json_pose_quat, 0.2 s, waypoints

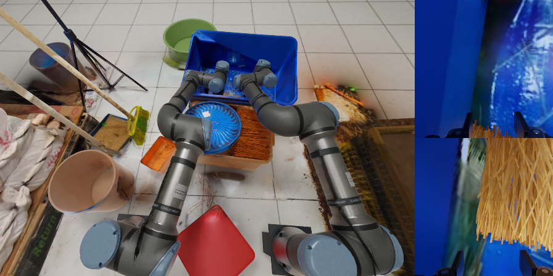R 789 -176 53, -36 25 -90, 93 4 -37, 63. L 806 12 44, -17 11 -98, 98 8 -16, 50. Camera 71 -3 1015, 44 5 -89, 6 -100 -3
{"right": {"position": [0.789, -0.176, 0.053], "rotation": [0.224, -0.693, -0.684, 0.041], "gripper": 0.063}, "left": {"position": [0.806, 0.012, 0.044], "rotation": [0.099, -0.677, -0.729, 0.018], "gripper": 0.050}}

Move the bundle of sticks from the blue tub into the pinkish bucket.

{"right": {"position": [0.790, -0.177, 0.054], "rotation": [0.224, -0.694, -0.683, 0.040], "gripper": 0.064}, "left": {"position": [0.807, 0.011, 0.048], "rotation": [0.097, -0.678, -0.729, 0.016], "gripper": 0.049}}
